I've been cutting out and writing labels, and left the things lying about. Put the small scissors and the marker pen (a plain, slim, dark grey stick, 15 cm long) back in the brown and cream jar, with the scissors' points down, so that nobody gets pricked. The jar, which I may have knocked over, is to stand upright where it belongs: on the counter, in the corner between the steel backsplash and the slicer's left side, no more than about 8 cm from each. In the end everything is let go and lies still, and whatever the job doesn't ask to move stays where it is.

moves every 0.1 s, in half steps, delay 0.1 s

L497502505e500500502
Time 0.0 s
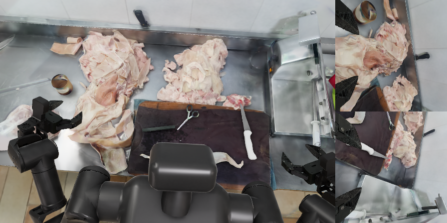C569 R621762319477557579595498530095e578743210 L406766365541559570587497451095e413750248

L488506518502492500500e503504506
L479510533506484499500e508506511
L472516546508480499500e510510517
L462524558508474499500e512512525
L457528565508470497500e512512531
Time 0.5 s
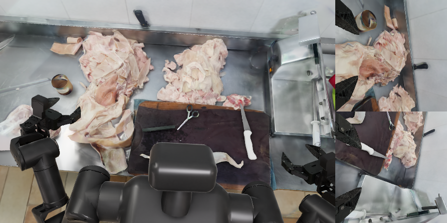C569 R621762319477557579595498530095e578743210 L400769372531556577593500463095e414751251

L455532565506468497500e515512534
L453534563506466497500e515512536
L454538559504464497500e517512536
L455542551502464498500e517512536
L462540546500466498500e517510536
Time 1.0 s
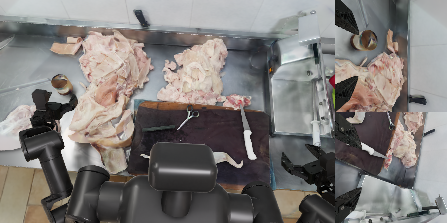C569 R621762319477557579595498530095e578743210 L385779389502552586600500497095e418754259

L467540537500470498500e517508534
L474536530500474498500e514506530
L479532521498478498500e512504525
L488522516498484498500e509502521
L495512511498492498500e506502513
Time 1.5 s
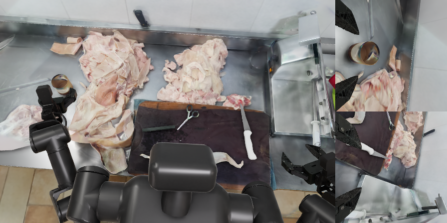C569 R621762319477557579595498530095e578743210 L377787395483553583598500520095e421756265

L501506504e503500506
hold
hold
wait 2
L492510513500498502500
L483518525
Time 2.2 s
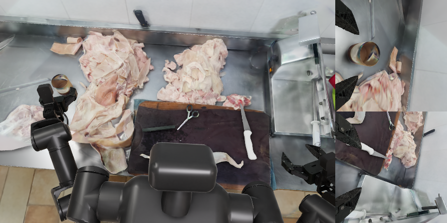C569 R621762319477557579595498530095e578743210 L377788396482553583598500521095e421756268

L486528542
L486534557
L491538562
L495522539500500500468e486490530
L500504514502500500468e489494508
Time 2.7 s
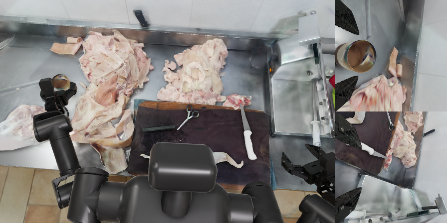C569 R621762319477557579595498530095e578743210 L373796407481553582597501522094e420754276

L500498502500500500472
L500502498500500500484
L500504498500500500487
L502504498500500500487
L502504498498500498487
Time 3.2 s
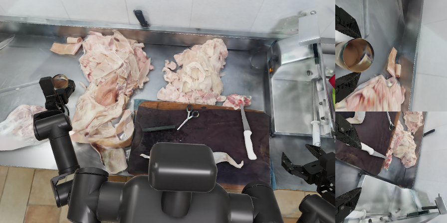C569 R621762319477557579595498530095e578743210 L373795408481552583597501522077e419754277

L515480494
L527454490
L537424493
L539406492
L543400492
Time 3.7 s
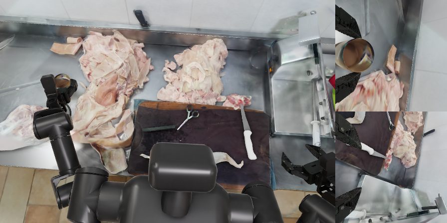C569 R621762319477557579595498530095e578743210 L379788405481555581597500523077e420754276

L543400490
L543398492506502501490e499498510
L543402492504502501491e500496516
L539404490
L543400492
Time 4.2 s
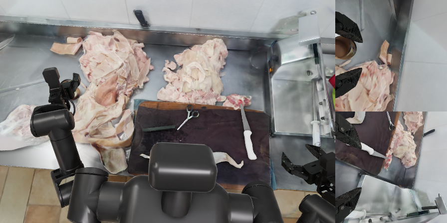C569 R621762319477557579595498530095e578743210 L391764401481555581598501522064e421755278

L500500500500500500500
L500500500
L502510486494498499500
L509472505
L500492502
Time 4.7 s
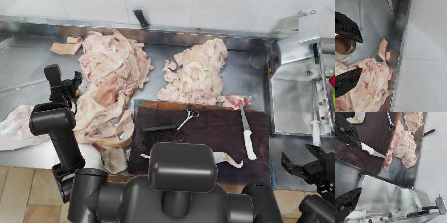C569 R621762319477557579595498530095e578743210 L394761400481556581598501522064e422754282

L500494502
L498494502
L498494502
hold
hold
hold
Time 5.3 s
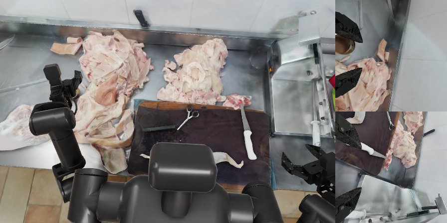C569 R621762319477557579595498530095e578743210 L394760400481555581598500522064e422754281

hold
L491526491500508502531
L481554482502518502531
L478558475496512501525
L478562473496510501511
L481560479500518500500
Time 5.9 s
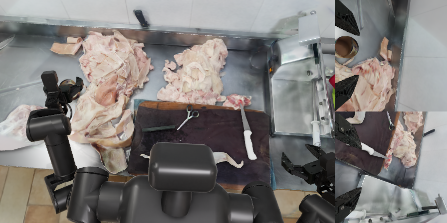C569 R621762319477557579595498530095e578743210 L392767398490552585599500511095e416753271

L473578469496516501500
L478556477496510501500
L485546480498508500500
L484538484500510500500
L485542482498508500500
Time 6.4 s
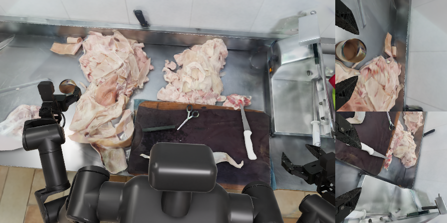C569 R621762319477557579595498530095e578743210 L388778394500552585600500500095e411751261

L486532486498506500500
L490528489498506500500
L491522491
L493520491498504500500
L497516492
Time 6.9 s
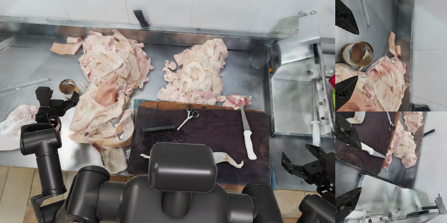C569 R621762319477557579595498530095e578743210 L385784392504553585600500495095e409750258

L495516493
L497514494500502500500
L497516494500504500500
L497516494
L497512496
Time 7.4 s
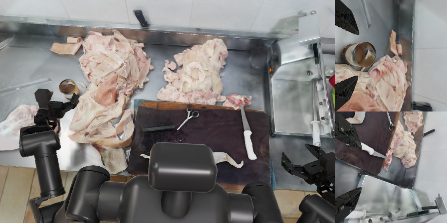C569 R621762319477557579595498530095e578743210 L384786391506552585600500493095e408749257

L500506498
L500504498
L502504498
L502504498
L502504498
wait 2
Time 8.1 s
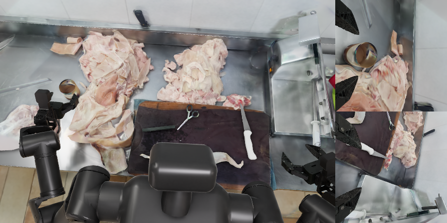C569 R621762319477557579595498530095e578743210 L384787391506553585600500493095e408749257

hold
L499516508
L499530518498502500500
L502538540
L505534560
L507530560
L503514536502500500468
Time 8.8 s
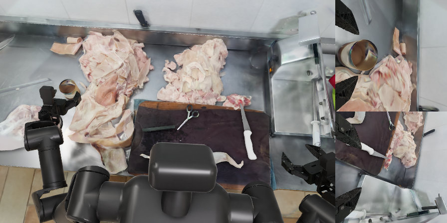C569 R621762319477557579595498530095e578743210 L385796400507554584600500491095e408749264

L498502514502500500468
L496498503500500500472
L498498502500500500484
L498498502500498500487
L500498502500498500487
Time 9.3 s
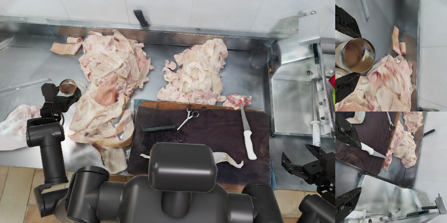C569 R621762319477557579595498530095e578743210 L385797402507553584600500491077e408750267

L500498500500500500487
L514474496
L525450492
L535422491
L541414488
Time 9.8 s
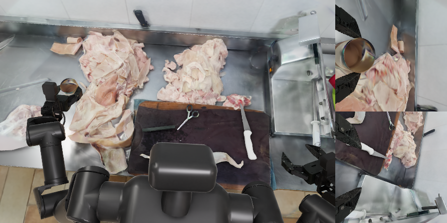C569 R621762319477557579595498530095e578743210 L389791400507554584600500492077e408750266

L545408488
L545408488
L543408488
L543404490
L543402490
